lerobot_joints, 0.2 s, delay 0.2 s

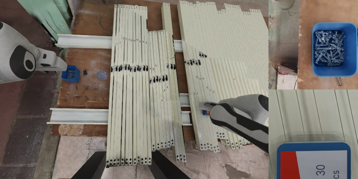R joints -11 18 -10 -135 7 153 32, 476 -499 102, 1 1 -100, -23 -97 -1, 53. L joints 5 37 4 -89 -4 126 56, 694 416 170, -1 0 -100, 0 -100 0, 40. Camera 427 31 741, 27 -10 -96, -3 -100 9
{"right_j1.pos": -11.2, "right_j2.pos": 18.2, "right_j3.pos": -10.0, "right_j4.pos": -135.1, "right_j5.pos": 7.3, "right_j6.pos": 153.0, "right_j7.pos": 31.6, "right_grip.pos": 68, "left_j1.pos": 4.9, "left_j2.pos": 37.3, "left_j3.pos": 4.4, "left_j4.pos": -89.2, "left_j5.pos": -3.7, "left_j6.pos": 125.9, "left_j7.pos": 56.0, "left_grip.pos": 52}

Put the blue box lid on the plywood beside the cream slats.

{"right_j1.pos": -11.3, "right_j2.pos": 18.6, "right_j3.pos": -9.9, "right_j4.pos": -135.2, "right_j5.pos": 7.4, "right_j6.pos": 153.4, "right_j7.pos": 31.5, "right_grip.pos": 62, "left_j1.pos": 4.9, "left_j2.pos": 38.1, "left_j3.pos": 4.5, "left_j4.pos": -88.2, "left_j5.pos": -3.7, "left_j6.pos": 126.0, "left_j7.pos": 55.7, "left_grip.pos": 54}
